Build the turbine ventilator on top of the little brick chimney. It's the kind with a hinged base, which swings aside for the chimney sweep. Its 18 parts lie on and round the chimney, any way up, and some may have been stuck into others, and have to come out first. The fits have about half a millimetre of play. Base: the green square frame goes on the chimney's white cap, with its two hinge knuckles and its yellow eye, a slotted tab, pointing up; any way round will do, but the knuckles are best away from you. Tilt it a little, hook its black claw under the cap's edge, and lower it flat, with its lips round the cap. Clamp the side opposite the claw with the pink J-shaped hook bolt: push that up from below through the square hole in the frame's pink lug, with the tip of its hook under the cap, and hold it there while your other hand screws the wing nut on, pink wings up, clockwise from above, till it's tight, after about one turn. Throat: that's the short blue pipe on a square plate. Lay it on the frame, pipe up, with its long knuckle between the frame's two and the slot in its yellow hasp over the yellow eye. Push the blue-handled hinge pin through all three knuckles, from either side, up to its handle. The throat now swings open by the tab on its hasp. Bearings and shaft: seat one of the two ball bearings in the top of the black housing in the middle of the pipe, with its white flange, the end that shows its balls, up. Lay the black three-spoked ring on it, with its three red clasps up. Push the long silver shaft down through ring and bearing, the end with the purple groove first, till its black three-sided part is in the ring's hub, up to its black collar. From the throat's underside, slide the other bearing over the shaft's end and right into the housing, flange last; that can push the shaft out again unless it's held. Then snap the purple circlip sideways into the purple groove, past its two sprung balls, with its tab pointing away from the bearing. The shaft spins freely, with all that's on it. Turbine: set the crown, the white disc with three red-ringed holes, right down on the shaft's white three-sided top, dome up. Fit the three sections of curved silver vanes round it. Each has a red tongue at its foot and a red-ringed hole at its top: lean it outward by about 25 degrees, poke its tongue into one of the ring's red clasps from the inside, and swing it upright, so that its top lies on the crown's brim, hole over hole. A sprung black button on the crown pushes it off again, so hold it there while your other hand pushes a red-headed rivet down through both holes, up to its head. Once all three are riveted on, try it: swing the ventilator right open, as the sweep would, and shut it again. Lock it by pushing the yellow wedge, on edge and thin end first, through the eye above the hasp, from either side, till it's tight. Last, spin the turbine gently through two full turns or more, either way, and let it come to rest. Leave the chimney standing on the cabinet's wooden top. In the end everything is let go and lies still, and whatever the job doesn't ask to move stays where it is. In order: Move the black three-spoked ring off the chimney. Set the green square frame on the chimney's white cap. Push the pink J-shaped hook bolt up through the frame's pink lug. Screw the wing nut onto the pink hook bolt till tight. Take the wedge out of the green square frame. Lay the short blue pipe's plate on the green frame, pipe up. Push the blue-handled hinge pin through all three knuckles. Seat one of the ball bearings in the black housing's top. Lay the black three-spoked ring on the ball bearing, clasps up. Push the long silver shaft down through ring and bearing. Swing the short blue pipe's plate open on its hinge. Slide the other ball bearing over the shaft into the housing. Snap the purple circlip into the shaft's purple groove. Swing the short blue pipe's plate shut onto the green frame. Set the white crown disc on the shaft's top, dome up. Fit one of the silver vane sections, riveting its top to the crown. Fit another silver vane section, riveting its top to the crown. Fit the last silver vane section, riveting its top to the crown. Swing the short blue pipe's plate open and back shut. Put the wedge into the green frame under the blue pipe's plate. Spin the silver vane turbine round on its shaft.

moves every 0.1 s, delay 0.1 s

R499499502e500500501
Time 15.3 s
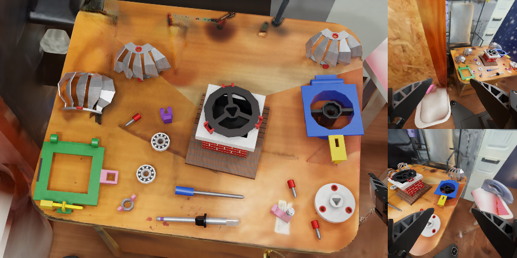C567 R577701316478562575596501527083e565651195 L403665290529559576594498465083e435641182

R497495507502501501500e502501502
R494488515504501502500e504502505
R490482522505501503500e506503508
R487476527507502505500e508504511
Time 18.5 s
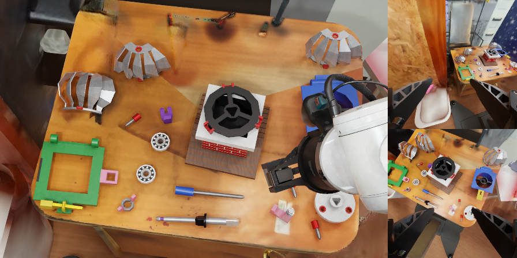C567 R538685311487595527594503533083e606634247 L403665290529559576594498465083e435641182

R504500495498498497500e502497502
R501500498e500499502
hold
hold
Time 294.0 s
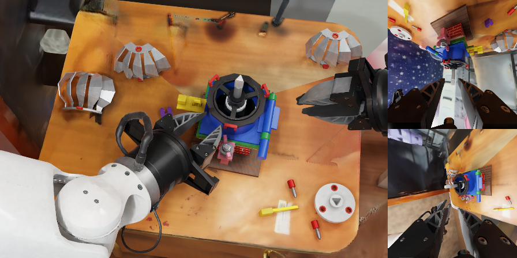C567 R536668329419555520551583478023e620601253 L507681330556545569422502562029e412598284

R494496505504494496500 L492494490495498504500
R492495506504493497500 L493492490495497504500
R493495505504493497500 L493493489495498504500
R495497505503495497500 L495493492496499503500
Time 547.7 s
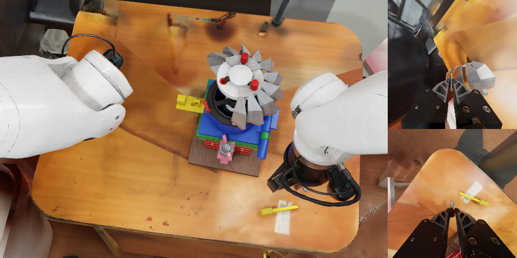C567 R544723321501600498417499444010e579593295 L448711358476584548562551441001e422603289

R501496499500489500491 L505502484499510499499
R501497499499490500491 L505501486499509499499
R501497499499491500491 L504503488499509500499
R501497501500490500491 L505506487499510500499
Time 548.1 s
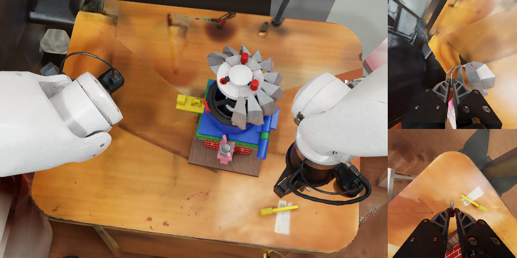C567 R544722320501600497427499432010e578591295 L450711353483585550554551433001e418600288

R502497500501489500491 L505507486499510500499
R501497499500491500491 L503505487500509499499
R501498498500491500491 L503507489500509499499
R501498500500490500491 L503509489499509500499e500497501
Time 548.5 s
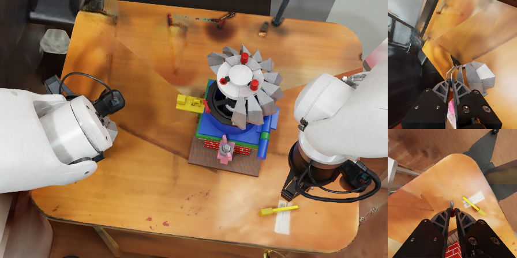C567 R545722320501600498437499422010e577590295 L451714348491585553544551426001e416599287

R501498499500490500491 L504510488499510500499
R501497500500491500491 L504508491500509500499
R502497499500487500491 L501505494499504500499
R503497499500482500491 L500502497
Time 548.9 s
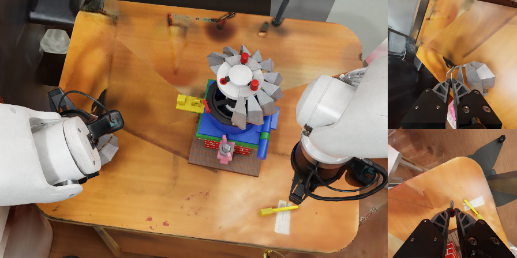C567 R546721320501600498448499414010e576588296 L452717345497585553536550421001e416599286

R503498498500480500491
R504498499500481500491
R504499498500481500491
R504499499500481500491
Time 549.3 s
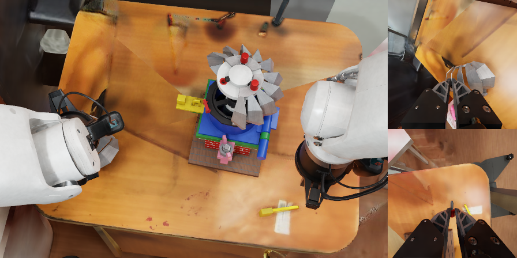C567 R547721319501600499478499402010e572585297 L452717345497585553536550421001e416599286

R504499498500481500491
R504499499500481500491
R504500497500481500491
R504501498500480500491
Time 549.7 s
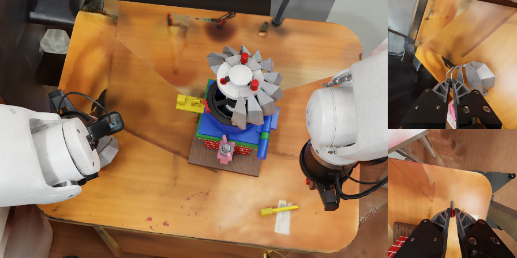C567 R548721319501600499504499400010e569584297 L452717345497585552535550421001e416599286

R504502498500480499491e485496502
R504502499500481499491e485497502
R505501501500481500491
R505502501500481500491
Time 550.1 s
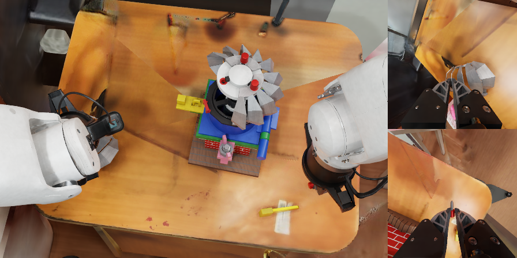C567 R550722317501600498536498407010e564583298 L452717345497585552536550421001e416599286

R504503501501482500491
R503503500501483500491
R503502499500489500491
R501503499500491500490
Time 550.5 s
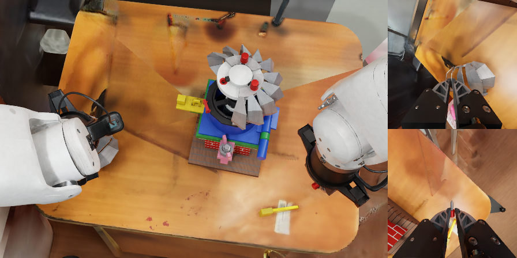C567 R551723318501600499555499417010e561583299 L452717345497585552536550421001e416599286

R501503500500489500490
R501503499500488500491
R501502501500492500490
R501503500500493500490
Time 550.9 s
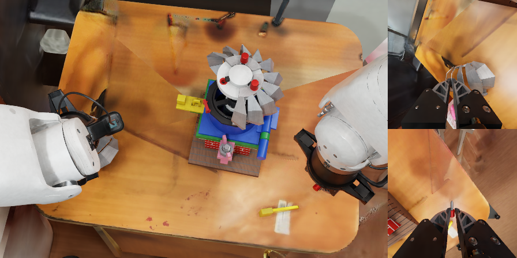C567 R552724317501600499567499426010e559584299 L452717345497585552536550421001e416599286

R501503500501490500490
R501504499500489500490
R501503498499491500490
R501503500500492500490
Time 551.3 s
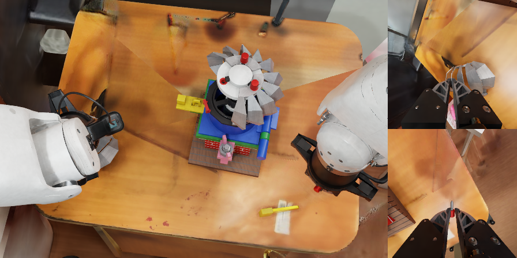C567 R553725317501600499578498437010e557585299 L452717345497585552536550421001e416599286

R500503500501491501490
R500504499500490501491
R501504499500490500490
R500502500500495500490
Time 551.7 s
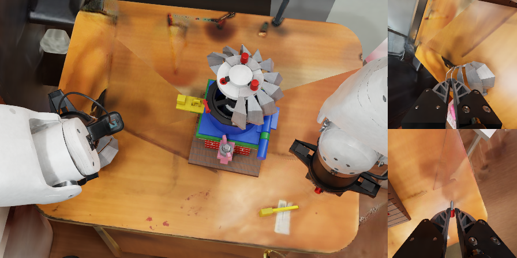C567 R553727317501600500586499449010e556586299 L452717345497585552536550421001e416599286

hold
hold
hold
R500505501 L500505500
R500511501 L500510500499500500499
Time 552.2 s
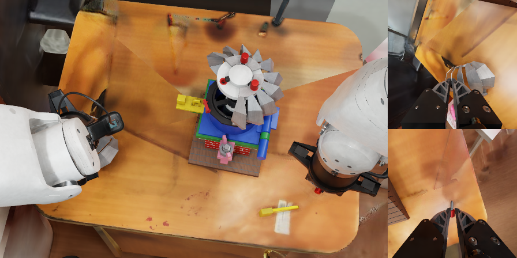C567 R553727317501600500586499450010e555587299 L452717345497585552536550421001e416599287

R500511499 L500511500
R500508499 L500508501
R499504500 L500504500
hold
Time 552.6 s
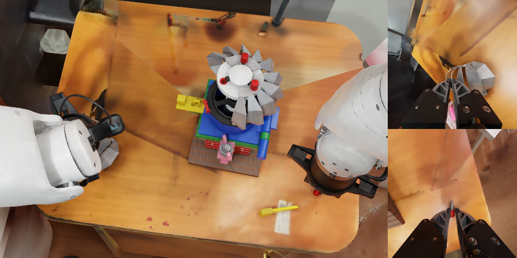C567 R553731317501600500586499450011e555590299 L452720345497586551536549420001e418601287

R499500500500500500519 L501500500500500500514
R500500500500500500519 L501500500500500500508
R500500500500500500514
hold
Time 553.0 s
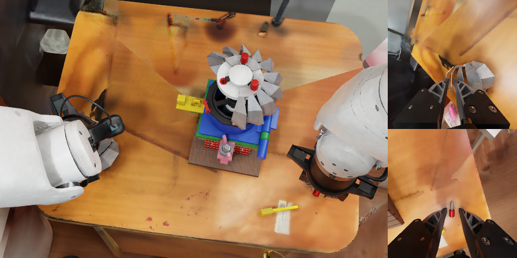C567 R553731317501600500586499450028e555590299 L452721345497586551536549420010e418601287

hold
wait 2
R499494500 L500495497
R499488500 L500490494
R500490501 L499492497
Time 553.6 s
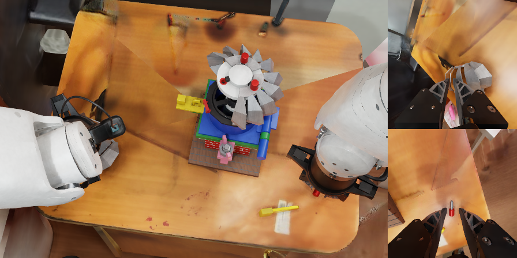C567 R553729317501600499586499450028e555588299 L453719343497586551536549420008e417600287

R499490500504500498500 L499492498498499501500
R499488498506500496500 L498488498495499502500
R497485496507500496500 L500485500495499502500
R497490498505500498500 L500489501497499501500
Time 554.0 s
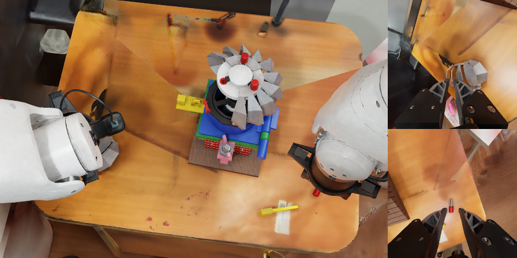C567 R553724317506600508586499449028e553583299 L452715342494588546535545418008e417596287

R496491495507500496500 L501491503494499502500
R496489496512500493500 L499489505490498504500
R494492493508499496500 L500488509494498503500
R495495493510500495500 L498492510492498504500
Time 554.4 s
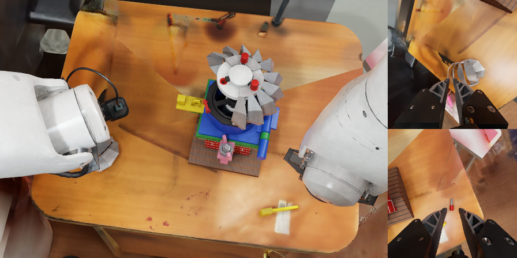C567 R552721316513597520586499449028e549580298 L452711344490592537536538415008e420592289

R496495494514501492500 L497496508487498505500
R493498489507499495500 L497494512493498504500
R495501491506499496500 L495500509494498504500
R497501495510500495500 L497505506491498504500
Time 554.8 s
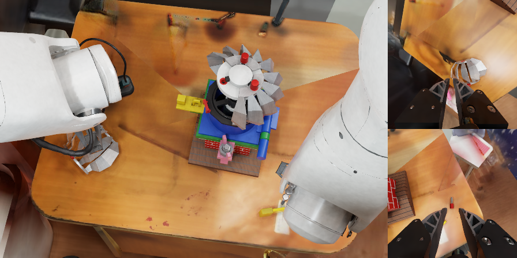C567 R552719316522591536586499448028e544582298 L452710345483596522536526411008e428590293

R494503489509500495500 L497504509492498504500e531500510
R495504491507500496500 L494505507494498504500e527501508
R496505493505500497500 L495503508495499503500
R497504495504500497500 L496505505495498502500
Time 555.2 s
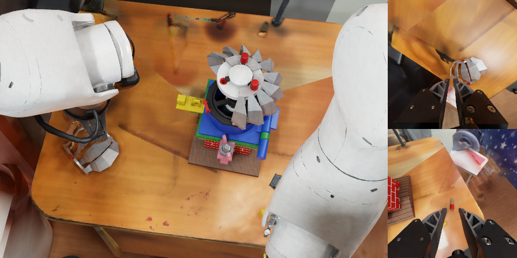C567 R551720313528585545585500448028e541587298 L452712347479597512537519409008e437591296

R496503497504500498500e487511497 L496505504496499502500
R496503498504500498500e486510497 L496504503497499502500
R499502499504499497500 L497503503497499502500
R499502499504500498500 L498504503497499502500e517504502
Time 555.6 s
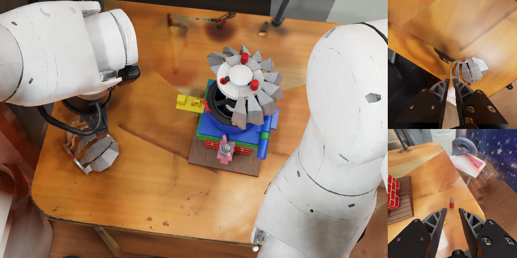C567 R550721312532580550585499447028e537592297 L452714348477597505538514409008e442594297

R499502498 L497503503e514502502
R497503498502500499500e490506497 L497500502
R498503499504500498500e487509496 L497499501
R498504499504499498500 L498499501
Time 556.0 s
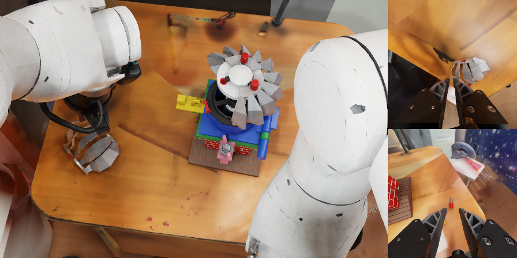C567 R549722312534577554585500447028e535595296 L452715349476597503539513409008e446595297

R500504498504500498500 L498499501
R499503499504500498500 L498499501
R498504498503500498500e481509492 L498499501
R498503499504499497500 L498500501
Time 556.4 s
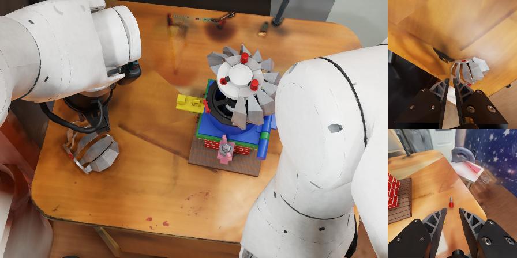C567 R550723311537572558584500446028e531600294 L452715349476597503538513409008e447594297

R498504499504499497500 Le506498501
R499503499503499498500 Le507497501
L499498502
L499499502
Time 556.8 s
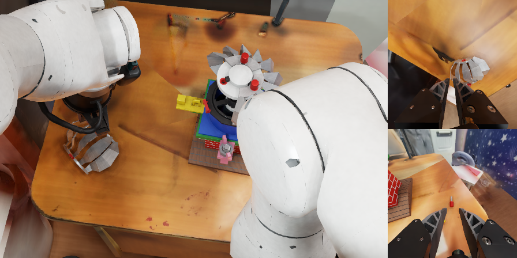C567 R549724311538569561585500447028e525603291 L451715349476597503539513409008e448594298

hold
hold
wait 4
R501503503 L499504500
R503505505 L498507500
